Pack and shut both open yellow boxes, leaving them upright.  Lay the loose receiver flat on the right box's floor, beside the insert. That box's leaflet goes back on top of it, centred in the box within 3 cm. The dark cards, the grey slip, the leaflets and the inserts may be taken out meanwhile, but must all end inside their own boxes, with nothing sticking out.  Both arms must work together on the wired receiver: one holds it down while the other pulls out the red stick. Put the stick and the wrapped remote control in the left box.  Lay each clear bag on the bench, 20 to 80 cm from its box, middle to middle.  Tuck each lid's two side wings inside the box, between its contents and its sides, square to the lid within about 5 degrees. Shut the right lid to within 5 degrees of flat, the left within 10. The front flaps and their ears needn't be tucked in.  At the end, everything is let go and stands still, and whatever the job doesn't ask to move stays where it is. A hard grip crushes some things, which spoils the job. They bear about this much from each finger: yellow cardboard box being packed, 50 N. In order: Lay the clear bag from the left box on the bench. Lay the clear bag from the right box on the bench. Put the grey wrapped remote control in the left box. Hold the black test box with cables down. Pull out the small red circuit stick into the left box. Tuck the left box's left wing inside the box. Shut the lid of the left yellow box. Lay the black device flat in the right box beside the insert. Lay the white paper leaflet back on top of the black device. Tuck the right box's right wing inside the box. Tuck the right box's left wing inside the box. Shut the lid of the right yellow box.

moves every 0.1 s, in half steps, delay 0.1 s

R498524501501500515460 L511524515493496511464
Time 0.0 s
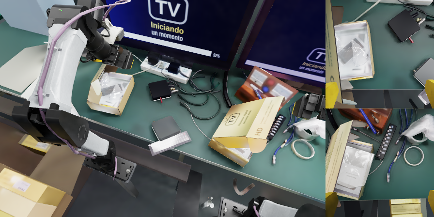C556 R610611319517588544593499464094 L458612377516589543595499467094

R496546501502500527460 L523546530487490523464
R494550502504498530460 L524552534485488524481
R490548508507496534471 L513560544486484528500
R485546513510492537481 L501560548489480531500
R485548513509492535495 L497556549491480530500
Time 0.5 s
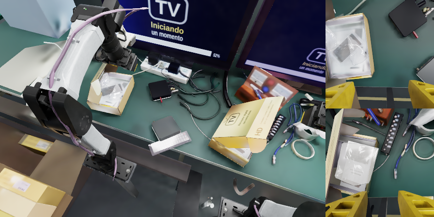C556 R611619317506590543591513462030 L463621381504594533595507468058

R484548514508492537500 L494562552491482530500
R484544514510492537500 L485564556494484527500
R484544514510494537500 L478564560494484527500
R485534511508494529500 L482546546499488522500
R482536510508492531500 L458520539499492515500
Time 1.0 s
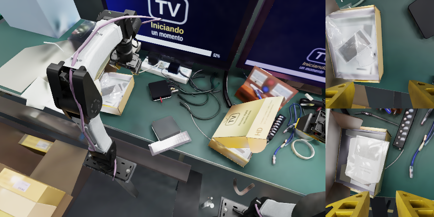C556 R611630318487588545587532462027 L462635390486596523594520474058

R484542509510492537500 L433492533503494509500
R484546508508494537500 L425480529504496507500
R484548508509494539500 L419470529504498507500
R480544511511494540500 L425466527502504506500
R482542508513494540500 L426464525500504506500
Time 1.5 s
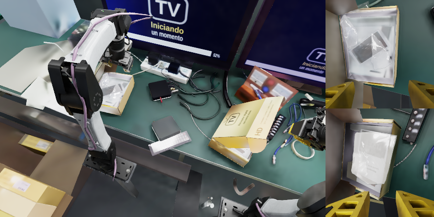C556 R610640318470583546579549463027 L451634395481595524595524479058

R482544508511496540500 L421472522497504505500
R482544508512496542500 L420480518497506503500
R482540510511496540500 L423486515494506502500
R482546508513496544500 L419490516496508499500
R480550509514496548500 L420492518496508499500
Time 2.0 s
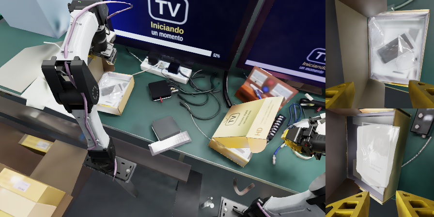C556 R610652319452574548566566464027 L434628400479595525595526481058

R481538506512498542500 L437496514496508499500
R481542506513498544500 L437498514496508499500
R482544508514500548500 L434500516496508499500
R483530506511500540500 L474514504497502497500
R482510504508500529500 L521528493496496493500
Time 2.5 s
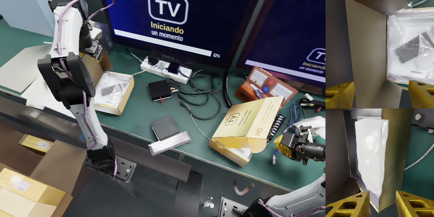C556 R609665319435558549548581467027 L420628403480595523595525480058

R484482503508502516500 L554536486495494491500
R486474503507502515500 L561542486498488488500
R485476501504502513500 L549544488504480486500
R485478501504502513500 L540552489503472484500
R487480500502502512500 L529532499506478487500
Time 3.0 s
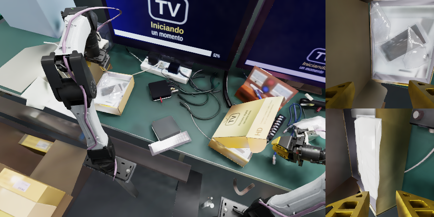C556 R608667320432553550545585471027 L427640399484598513597518482058

R489484497499502511500 L532536502506478485500
R493490498498502507500 L538544500505476484500
R497494499 L542558494503474482500
L535540497504480486500
L530528503506482487500
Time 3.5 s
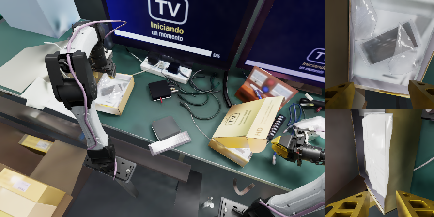C556 R607665320430549551540587471027 L433653396490599507599510495058

L527522506507482489500
L525524500505484490500
L523520499503486491500
L521516499503488491500
L517510501504490492500
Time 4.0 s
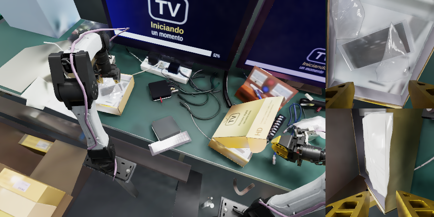C556 R607664320430549551539587470027 L437659395494600506600506504058

L517510501502492493500
L516510499502494493500
L516512499500494494500
L515516495500494494500
L514510497501494496500
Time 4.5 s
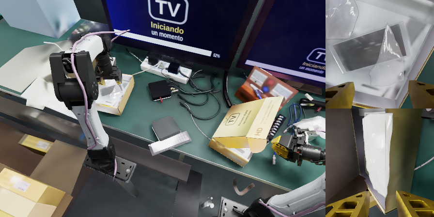C556 R607664320430549551539587470027 L438662395497600506600503508058

L510506499
L508500499
L508498499
L508498497
L508498497
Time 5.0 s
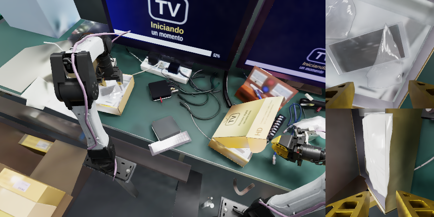C556 R607664320430549551539587470027 L439663395498600506599502510058

L505500496
L503500497
hold
L500496500
L500496500
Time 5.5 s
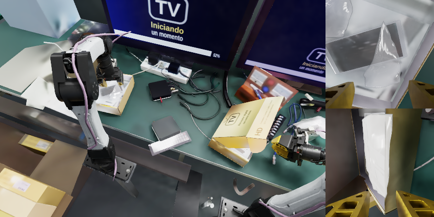C556 R607665320430550551540587470027 L440663395498600506599501510058

L500496500
L500496500
L500496500
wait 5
R490508508 L501522504
R481514513 L502540506
R474518517 L503550508
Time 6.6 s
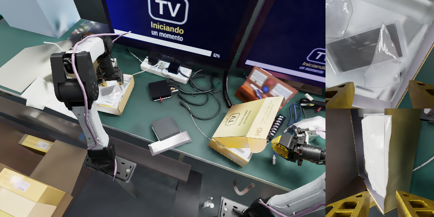C556 R607665320431550551541586470027 L440664395498600507599501510058

R470520516 L502548512
R470518518 L501544515
R474516517502502506500 L500544513
R476512516502502506500 L501544508
R476510516502502506500 L500544506
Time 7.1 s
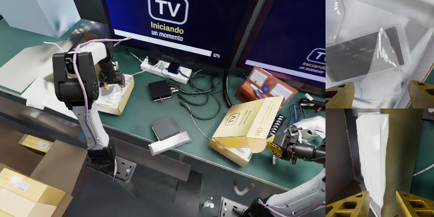C556 R604668322431552550542585469027 L441669395498600509599501510058

R476508516503502508500 L499542504
R475508515503502508500 L499542504
R475508515504502507500 L499542503
R480504511504502507500 L499536503494500500500
R484500509504502507500 L501530502494500500500
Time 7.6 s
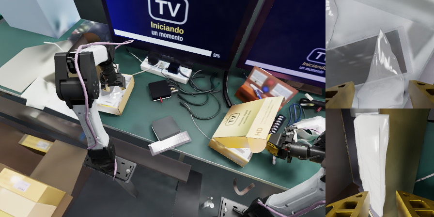C556 R602670324431552550542585469027 L441673396498600509599501510058

R485498507502502506500 L500524500494500500500
R485498505502502506500 L500522500
R485498505503500508500 L500522500494500500500
R484500503503500508500 L500522500494500500500
R486500503502500506500 L500518500
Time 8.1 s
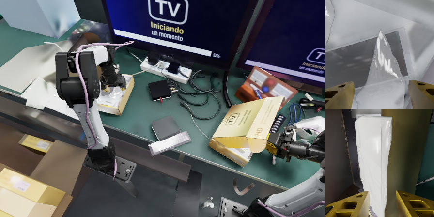C556 R601670325431552551542586469027 L441675396498600508599501510058

R490502501 L498510501
R496502501
hold
hold
hold
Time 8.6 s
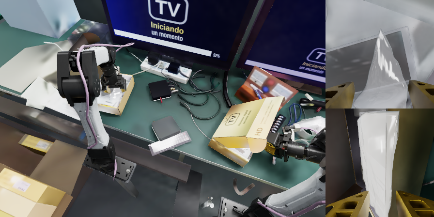C556 R600670325430550552540587470027 L441677396499600506599501510058

R500502500498500501473 L499500503500500500460
R500502500498500501473 L499500503500500500460
R500502500500500500491 L501500502500500500460
L501500502500500500460
L501500502500500500460
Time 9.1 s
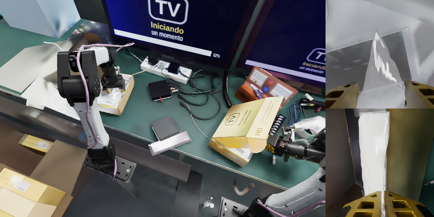C556 R600670325430550552540587470002 L441677396498600506599501510048

hold
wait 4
R511478490 L501466502
R522454482498502501499 L500434500
R544450467498510501499 L503416495500502500490
R564456451500516500499 L505416484497504499490
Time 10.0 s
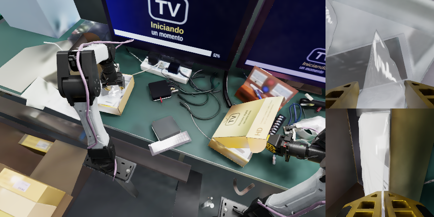C556 R601668325430549552539587470002 L441672398498600507599501510048

R570464439499518498499 L507420470496506499490
R549472450497510499499 L506432468497506499490
R541470453497514499499 L523446450498520501490
R544468448496524499499 L539460432500534500490
R535472455496522499499 L538472437498534501490
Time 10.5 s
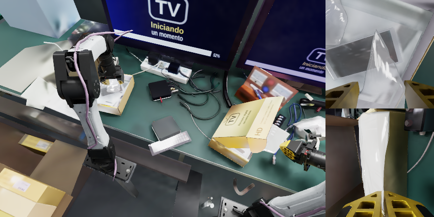C556 R614663317439548563534588466002 L442663396499600507600501506048

R541464453497530499499 L542480429498538501490
R537458454498536501499 L542486429501544502490
R541454451499544503499 L550492416499550503490
R546452449499550504499 L555490419503554501490
R547458457501550504499 L553492424504554501490
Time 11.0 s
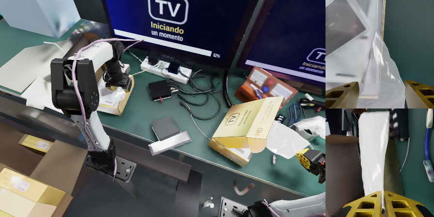C556 R623657308456549576526587459002 L452662383500600504598501480048

R546466461503548503499 L549500425504554499490
R542476467503542503499 L546510428504554499490
R539482472504538501499 L544516431504556499490
R536488475504534499499 L542528436504556499490
R534490476504532499499 L539536441503554497490
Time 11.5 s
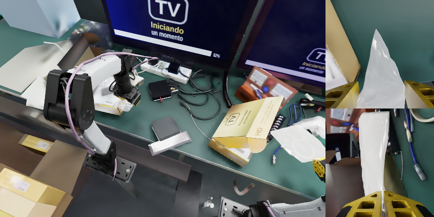C556 R631653300478547585512588454002 L463665369501600503585501448048

R537492477503532497499 L534546444505554496490
R539494477503532497499 L534552449504554494490
R539498477503530497499 L525562462506546494490
R541500476503530495499 L522570476508536493490
R542504475501532496499 L512572492509522495490
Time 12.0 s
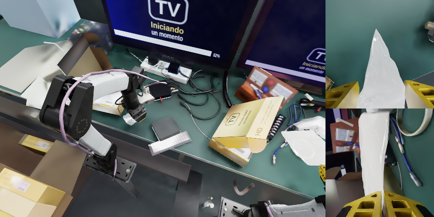C556 R636654296494546588501589454002 L469677358503600500565498424048

R542506474500532494499 L511572501509514495490
R547510472500534494499 L507548508507508496490
R553514470502536493499 L507524508507506496490
R558520466502540493499 L506504506507504496490
R562522465501540491499 L502500499505504496490
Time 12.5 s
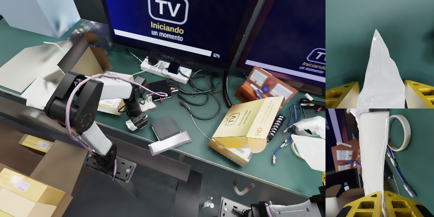C556 R641659292510546588490588454002 L470687358504600503560500420048

R567526461498542488499 L499500492
R573528459497544486499 L496500489
R579536453496550487499 L497498491
R585544446494554487499 L501496496
R577528453494544487499 L501496497
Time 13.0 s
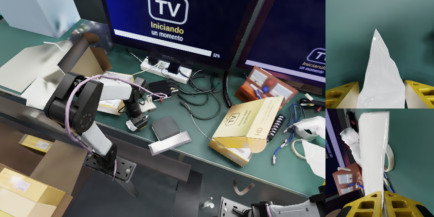C556 R647668287530545584477589460002 L470688357505600504559500419048

R576530456494540487499
R572528457493536485499
R564534458493536485499
R554528461492532488499
R548518467493524485499
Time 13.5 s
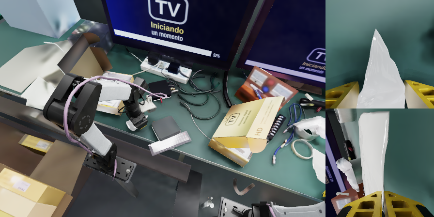C556 R654677282545546576468588465002 L470687357506600504558500419048

R546510472492518484499
R536512475493514485499
R528514478492512488499
R525512479492510488499
R525514479492510490499
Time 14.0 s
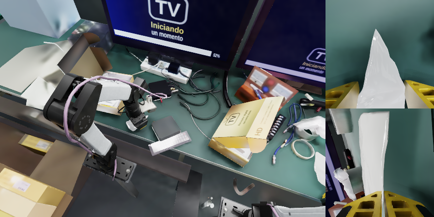C556 R657681281550545574469589467002 L470687357506600504558500419048

R521516480493510492499
R518516479494510494499
R516514480492512496499
R516512480493512498499
R515510480493512498499
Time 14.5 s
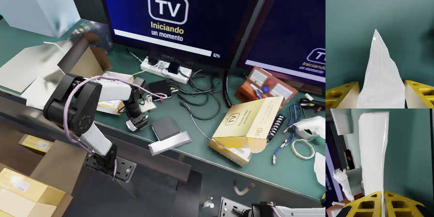C556 R658683281551543574472590467002 L470687357506600504558500419048

R515510480491512499499
R514510479491512499499
R514510479491512499499
R513508481494510500499
R511508484494510500499
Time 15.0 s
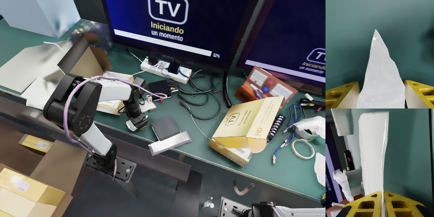C556 R659683280553543573473590466002 L470687357506600504558500419048

R508508487496508501499
R505508490497506503499
R502506493
R500506494
R501506496
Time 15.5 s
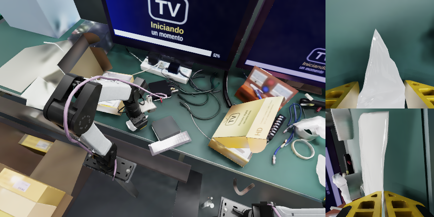C556 R660683279555544571473590466002 L470687357506600504558500419048

R501504496
R499504496
R499504496
R501504497
R501504497
R501504497
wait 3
R500502500498502501519 L500500500498500501516
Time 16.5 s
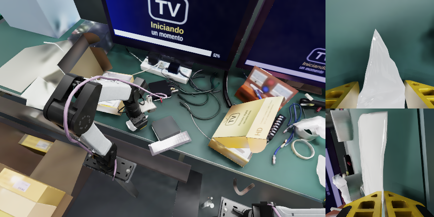C556 R660683279555544571472590466002 L470687357506600504558500419048

R500502500498502501519 L500500500498500501516
R497496505501496497514 L500498500500500500515
R491506505 L501498502
R492506507
R491506505
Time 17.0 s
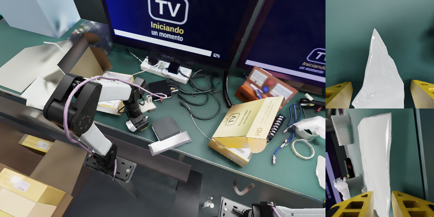C556 R661683278556545569470590467018 L470687357506600504558500419063

R475492487497494499500 L501470502
R460478467497494497500 L501440502
R448460482492482490500 L513430481503506495500
R443432519492464477500 L525434456506510492500
R457426548496456470500 L521462442500510494500
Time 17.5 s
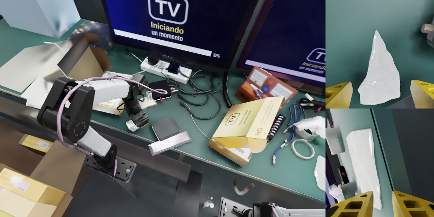C556 R657683269558553562462585463020 L472679357507599507557501418063

R463426559498452467500 L523482429497510492500
R464428564499450466500 L522498421497508491500
R469422565501448464500 L525502418499508490500
R475410565499448460500 L533498422501508485500
R477406564501448458500 L537498427503506484500
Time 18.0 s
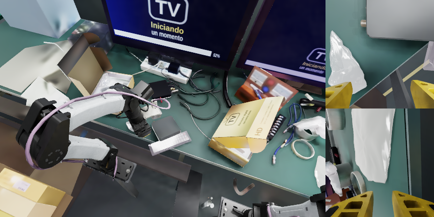C556 R650677274549557566474582449020 L478675342515598509546501411063

R475410565501450460500 L538500430503504484500
R475412563501450460500 L541500432505504484500
R475412563502450461500 L544500435507502483500
R476412561502450461500 L542500442509500482500
R473406564501448458500 L529500473508492487500
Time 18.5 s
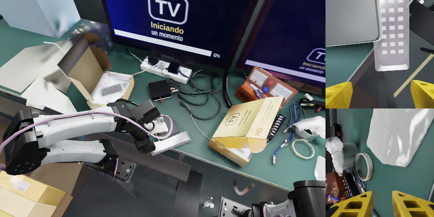C556 R645668280541558570493579439020 L486674325526596507533498405063

R468402568498444456500 L517500501508486491500
R463396571496442455500 L510502518507484496500
R461394572496440455500 L508502516505488496500
R458396569496442457500 L506502517506490498500
R456400569497442459500 L505502515506492498500
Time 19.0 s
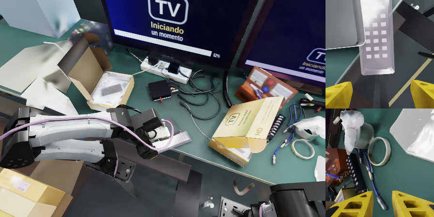C556 R640656288531561572521570432020 L488674322529595509534499406063

R453402568497442459500 L506502511504496499500
R453400568497442459500 L504502507
R453400568498442461500 L501502504
R453400568498442461500
R452402566498442461500
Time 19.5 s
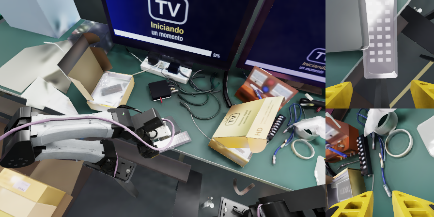C556 R633643296520568571550555433020 L489674323530595512536500407063

R450402565498444463500
R450402565499444465500
R450404565499444465500
R453412562500446468500
R456424557502450474500
